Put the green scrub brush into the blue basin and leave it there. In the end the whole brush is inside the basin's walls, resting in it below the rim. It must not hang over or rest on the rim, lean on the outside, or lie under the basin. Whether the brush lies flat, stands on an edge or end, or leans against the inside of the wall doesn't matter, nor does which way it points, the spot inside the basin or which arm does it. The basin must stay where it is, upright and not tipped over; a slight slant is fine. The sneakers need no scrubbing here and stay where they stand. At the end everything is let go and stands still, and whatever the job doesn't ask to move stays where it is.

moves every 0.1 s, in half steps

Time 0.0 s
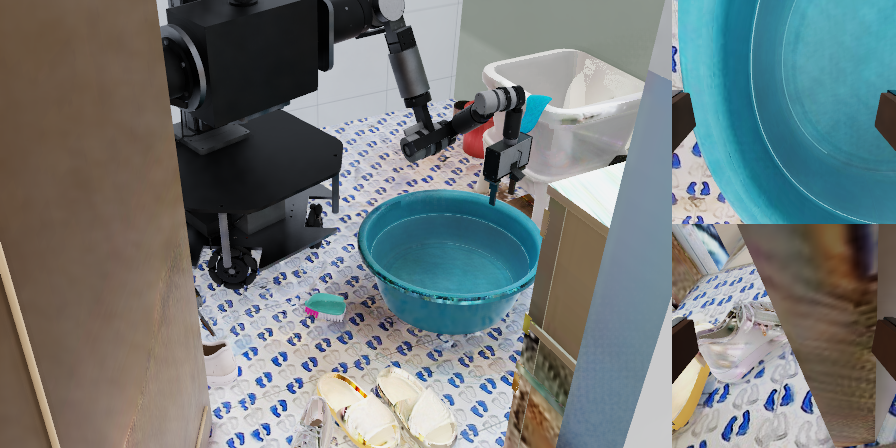C535 R427784553563536432423530444075e321766665 L613783697500600499426499433075e575762750

L487498494500508500500
L475496486499514501500
L450494471496528502500
L426492460493542502500
L410490454492550503500
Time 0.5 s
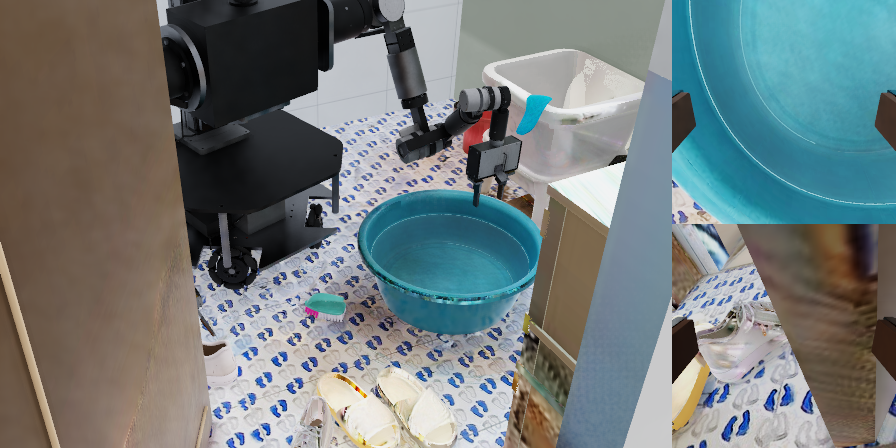C535 R427784553563536432423530444075e321766665 L602782691498600496413496451075e573763748

L403490450492556503500
L401490448492556503500
L401490448492556503500e467502465
L401490448492556503500e466500464
L398492449492554503500
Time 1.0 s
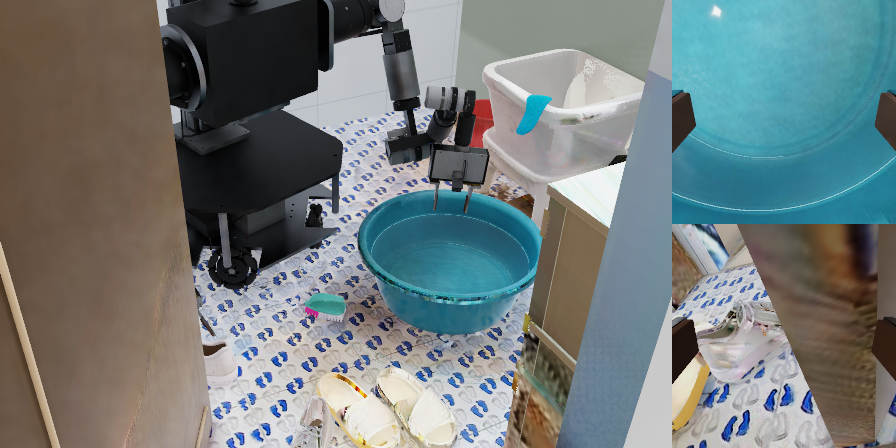C535 R427784553563536432423530444075e321766665 L575779677491599491400491504075e565764741

L398494451492556503500
L397494453492556503500
L397496453492556503495
L397498453492556503495
L397504456492554503495
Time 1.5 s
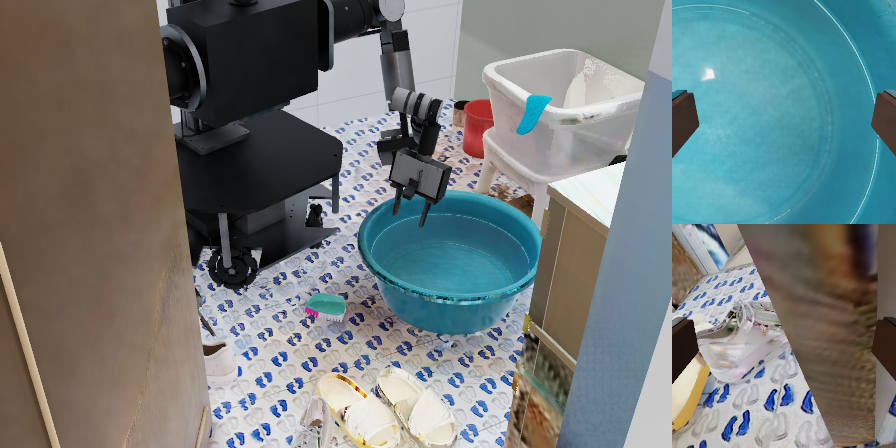C535 R427784553563536432423530444075e321766665 L543779663482598490421491561071e559762731

L396508457492556503500
L396516457492556503500e503478467
L397524459492554503500e503478467
L403542464493554502494
L403556464494552503494
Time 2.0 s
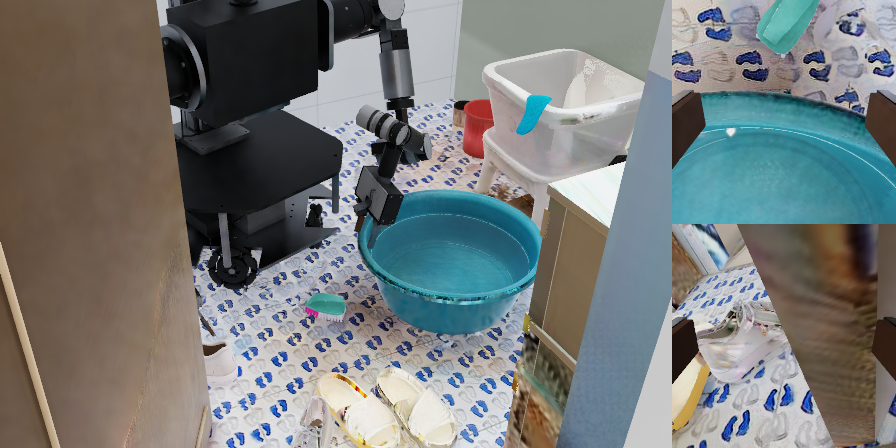C535 R427784553563536432423530444075e321766665 L514787651474596495464495593066e556758724

L415574472497546503500
L425586476497540503500
L445582486499528501500
L461572492500518503500e456518504
L476550497501508501500e457518509
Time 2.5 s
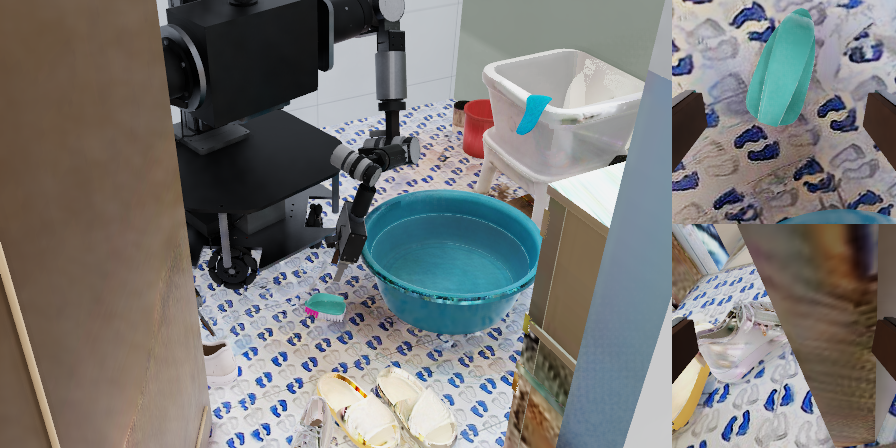C535 R427784553563536432423530444075e321766665 L499807646471596501492496600065e548759721

L486530501500502500500
L496514499
hold
hold
hold
L494510500499502499500
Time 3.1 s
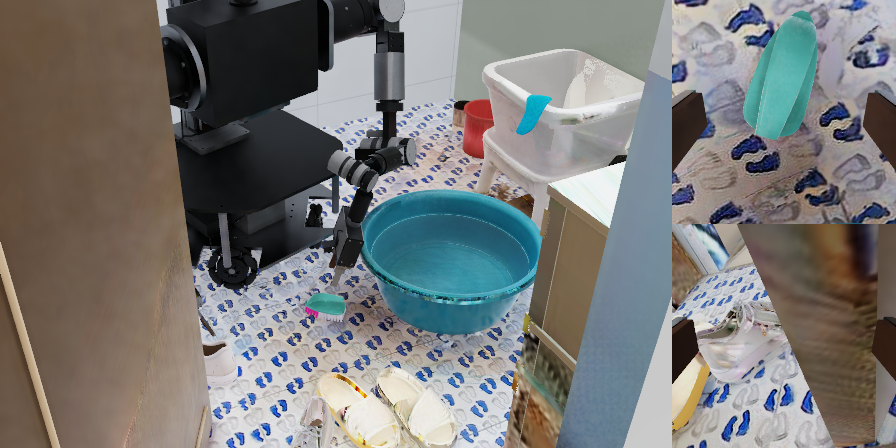C535 R427784553563536432423530444075e321766665 L497811646471596501493497600065e545761722

L489520501497504497500
L487542502497508497492
L485560502494512497492e474520520
L489556503494510497500e476520521
L490548505497506500500
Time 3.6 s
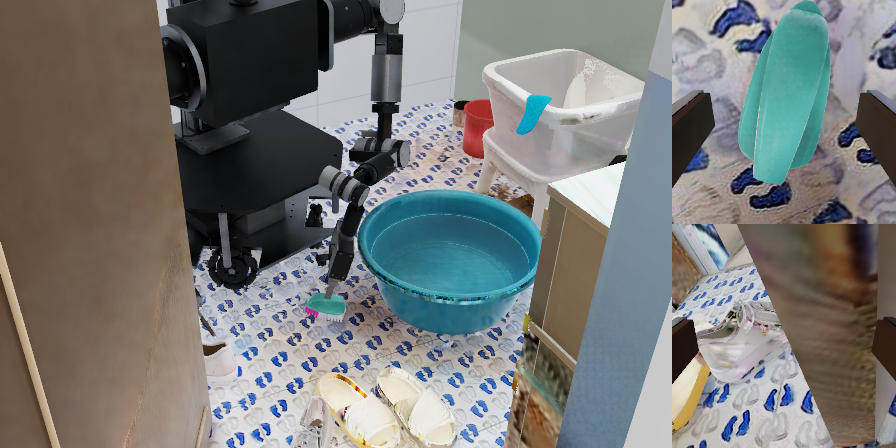C535 R427784553563536432423530444075e321766665 L494822646473596499500501600059e542764725

Re500500500 L497526503e513500504
L499518501
Re500500500 L501512499e501500501
L499518501e499504504
L496522502
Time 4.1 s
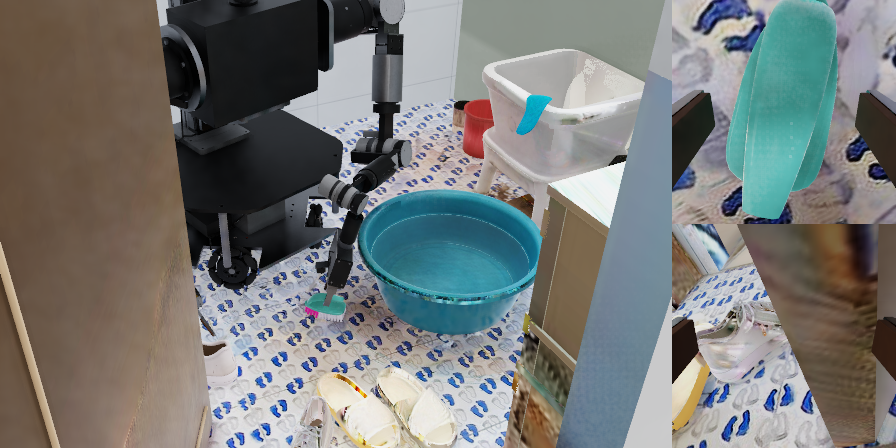C535 R427784553563536432423530444075e321766665 L493829646473596499502502600058e543764726

L496516502
L497508500499502501460
L500502500499502501460
L500500500500500500466
L500500500500500500478
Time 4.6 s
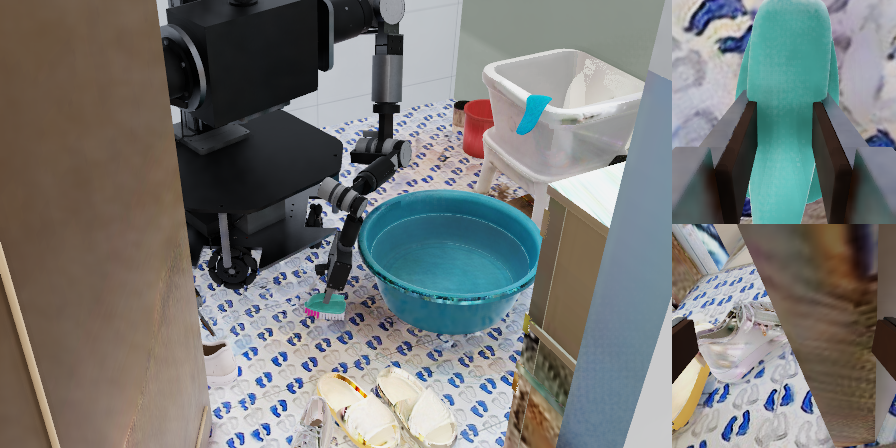C535 R427784553563536432423530444075e321766665 L493830647472596498502502600019e543764727

L500500500500500500483
L500500500500500500483
L500500500500500500483
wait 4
L500486497
L501470496
L500446492
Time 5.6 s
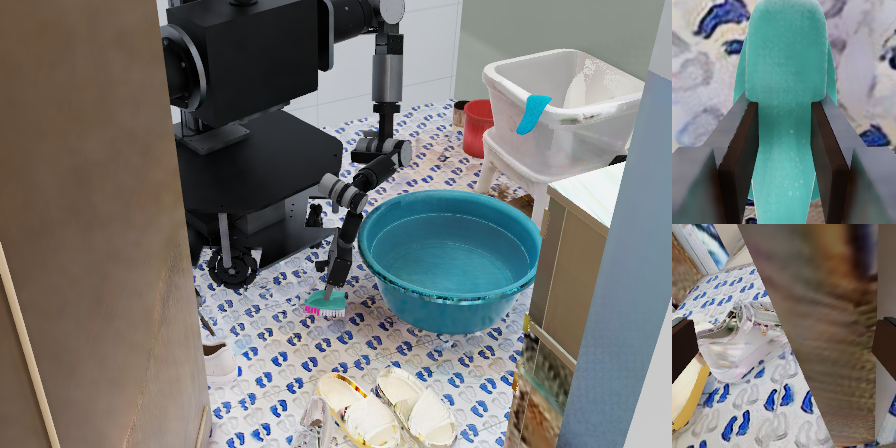C535 R427784553563536432423530444075e321766665 L493826646473596499503502600018e543763725

L501428490
L502404486499500501490e489486476
L503384484500502503490e486480468
L508376485499504504490
L518376486
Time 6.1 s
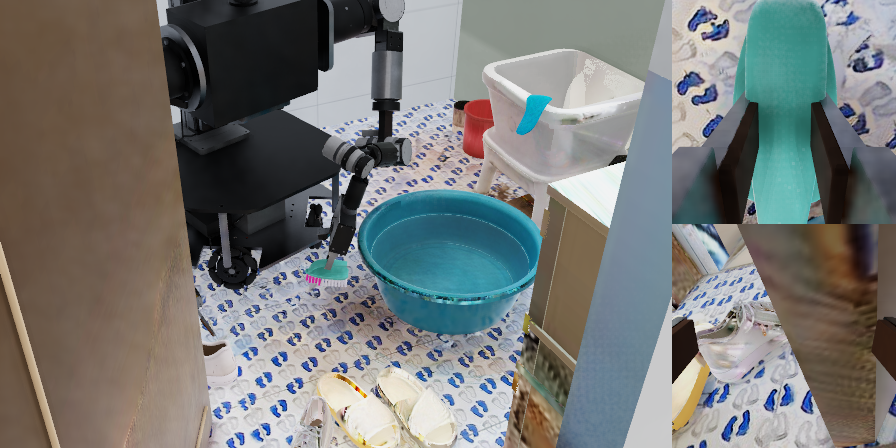C535 R427784553563536432423530444075e321766665 L495796644471596500504502600018e543757718

L528396490499502501490
L534414495
L528446499499502501490
L518470498e536482492
L510486501e531488496
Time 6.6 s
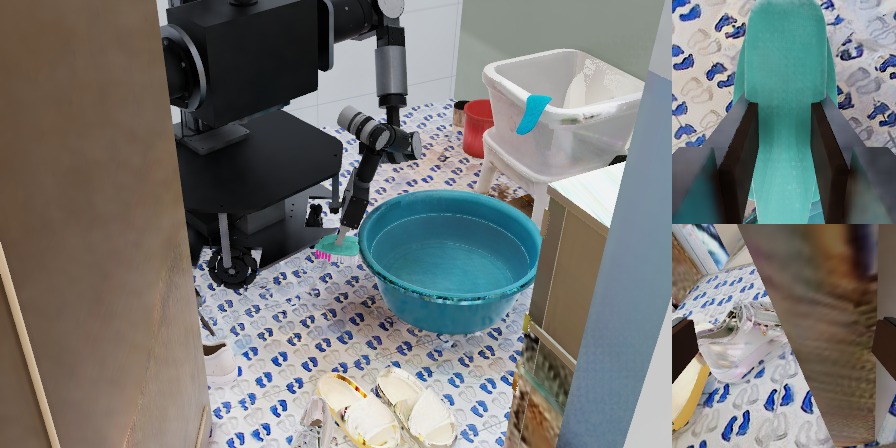C535 R427784553563536432423530444075e321766665 L501780643469595499506503600018e548751712

L506498500
hold
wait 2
L514496505
L529494510
L563492519
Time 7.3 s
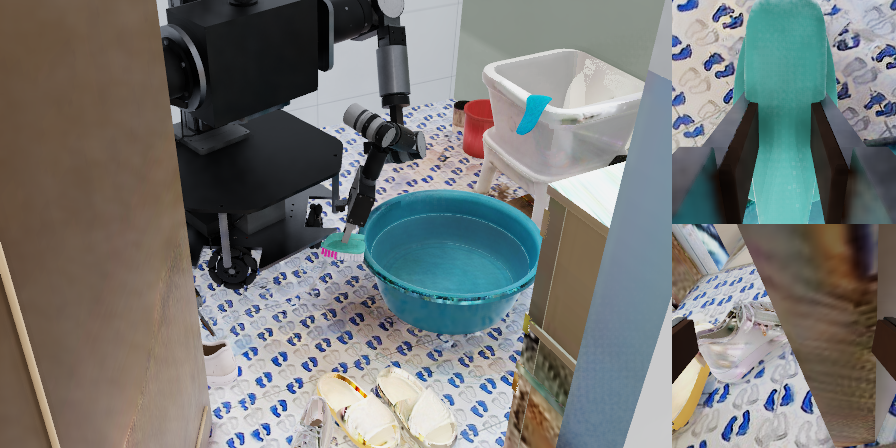C535 R427784553563536432423530444075e321766665 L505779644470595499506503600018e551750713

L593488528e574496529
L609494531501498501490e585494537
L619500535
L619508538
L618516536
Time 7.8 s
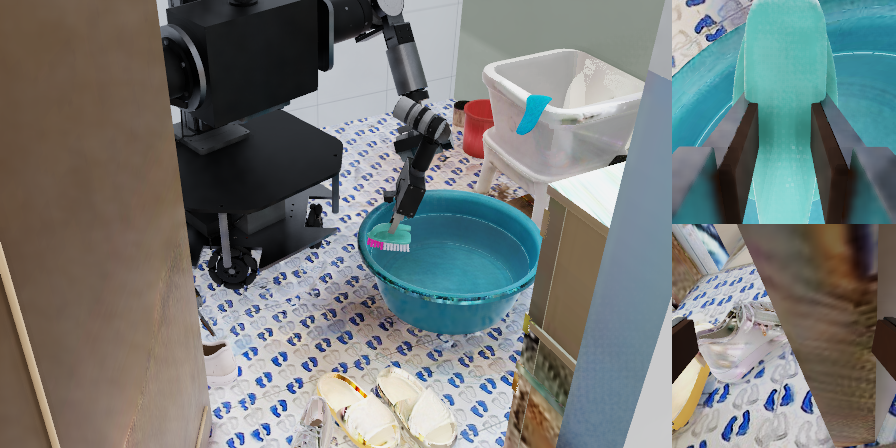C535 R427784553563536432423530444075e321766665 L538779654469595500506502600018e572750725

L609536534501498501490
L598552532
L576578526
L558598520503498500490
L538606518
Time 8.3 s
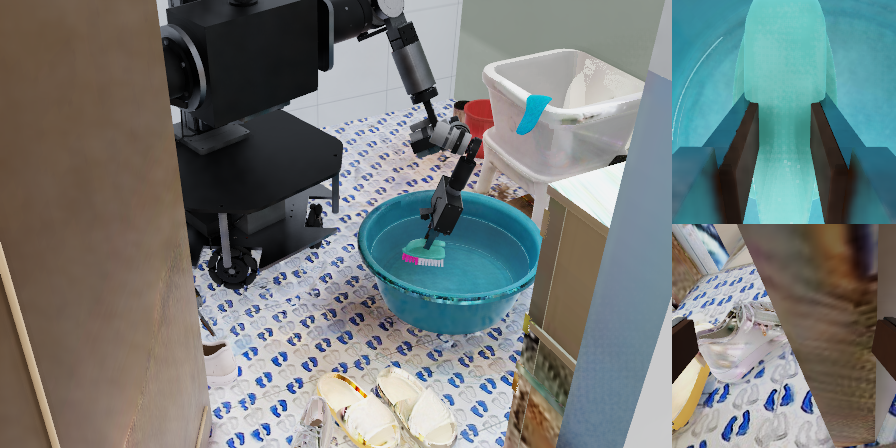C535 R427784553563536432423530444075e321766665 L558796660468595500504501600018e582753739

L523606513
L512588508
L506570505501498501490
L502554504
L500542503
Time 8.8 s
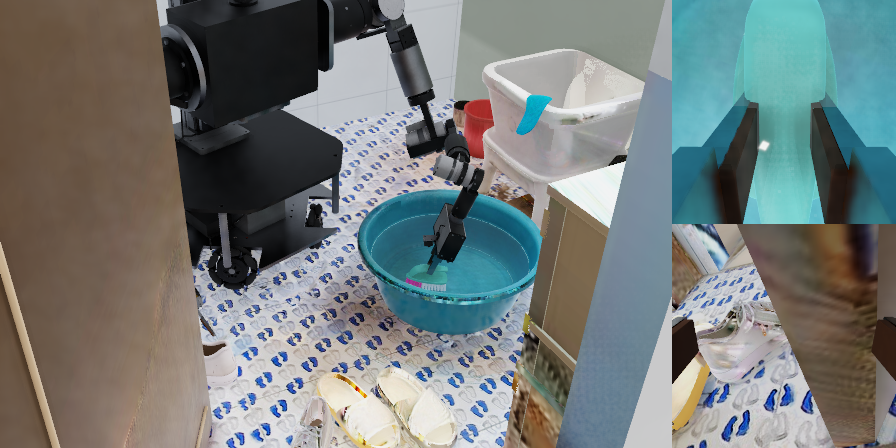C535 R427784553563536432423530444075e321766665 L562819662468595500503501600018e580758745

L501530501
L499522501
L499512501
hold
hold
hold
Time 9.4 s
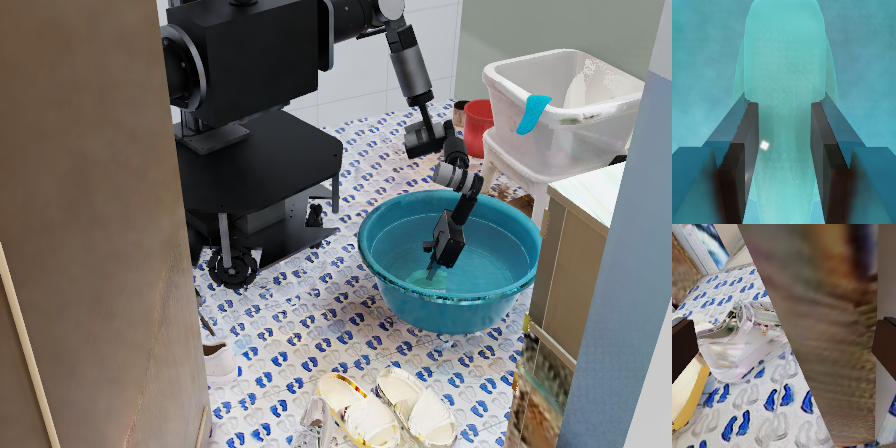C535 R427784553563536432423530444075e321766665 L562823662468595500503501600018e579759745

L500500500500500500534
L500500500500500500534
L500500500500500500519
hold
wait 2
L503486500
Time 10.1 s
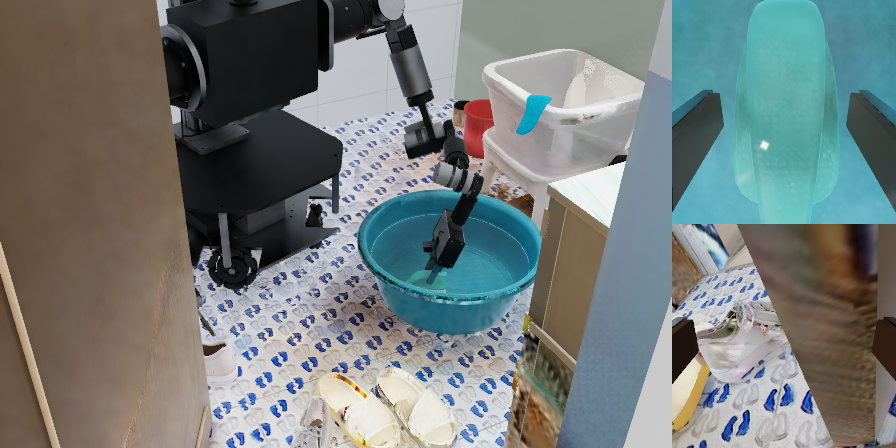C535 R427784553563536432423530444075e321766665 L562822662468595501503500600051e579758745

L503472500
L507442498
L510414498
L511398497
L511388497
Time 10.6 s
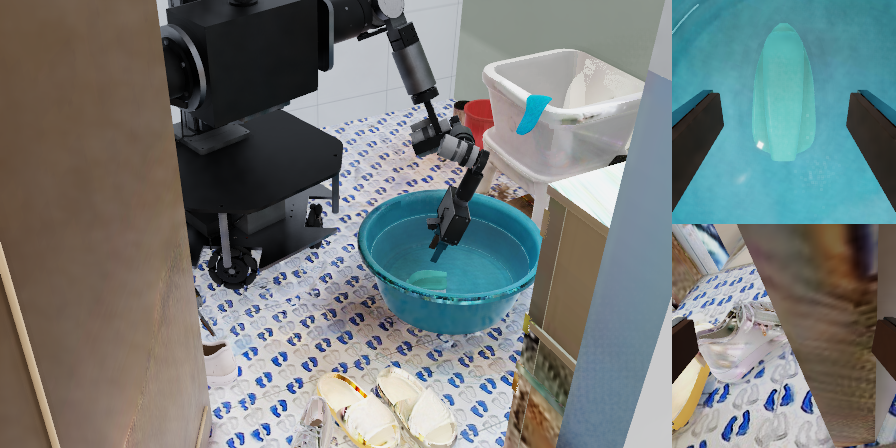C535 R427784553563536432423530444075e321766665 L564805662468595501503500600051e583755743

L510404495
L508420497
L507448498
L503470497
L500486500
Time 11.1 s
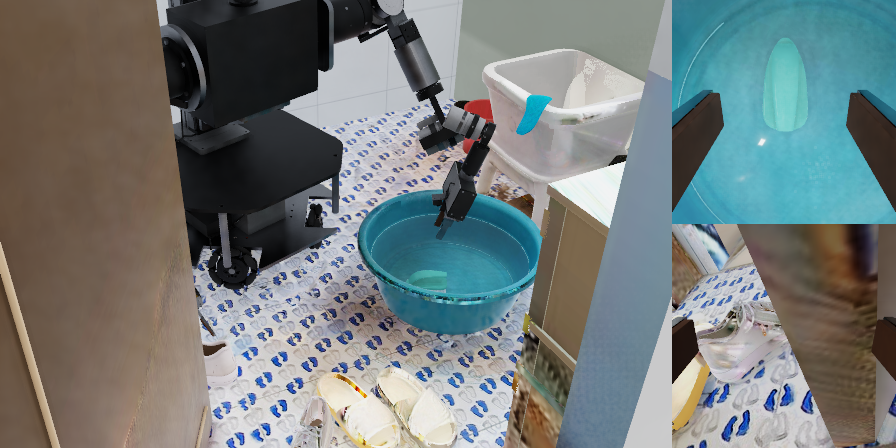C535 R427784553563536432423530444075e321766665 L566786662468595501503500600051e587749738

L501496499
hold
hold
hold
hold
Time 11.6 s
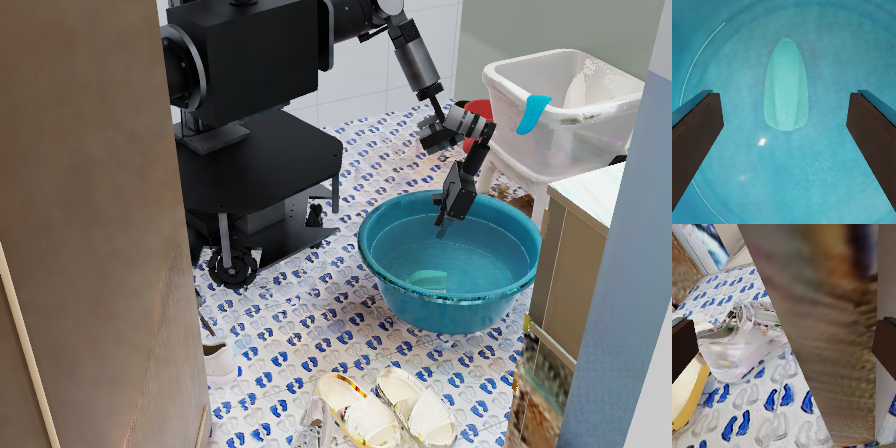C535 R427784553563536432423530444075e321766665 L566786662468595501503500600051e587748738

hold
hold
hold
hold
hold
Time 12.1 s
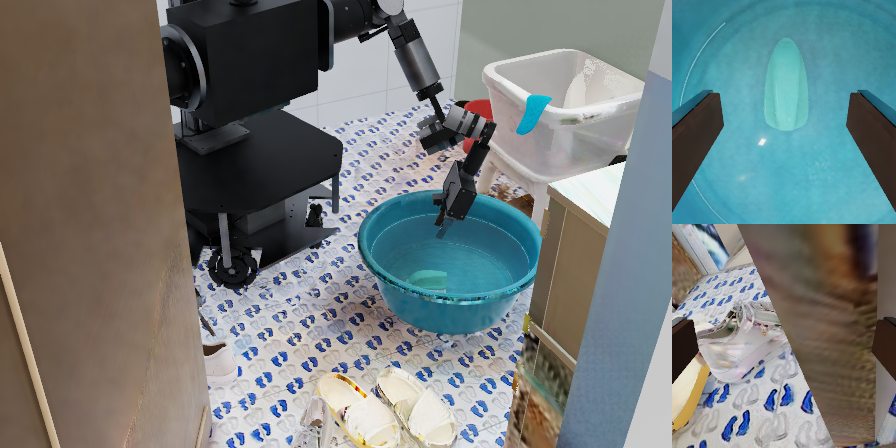C535 R427784553563536432423530444075e321766665 L566786662468595501503500600051e587748738

hold
hold
hold
hold
hold
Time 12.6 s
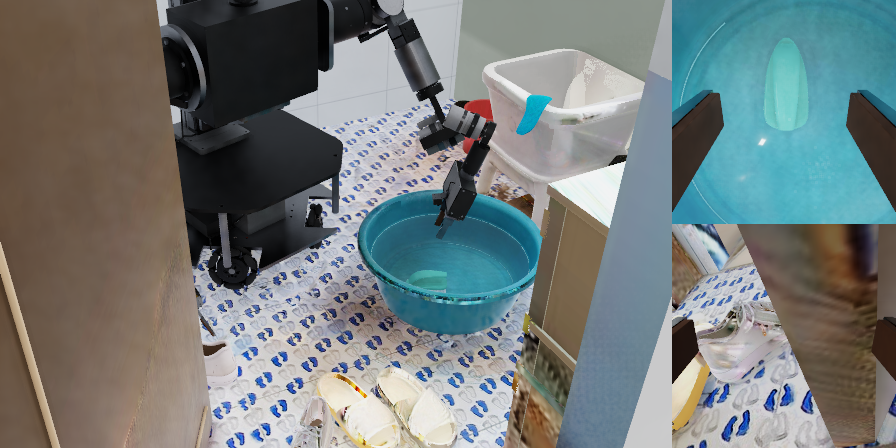C535 R427784553563536432423530444075e321766665 L566786662468595501503500600051e587748738

done
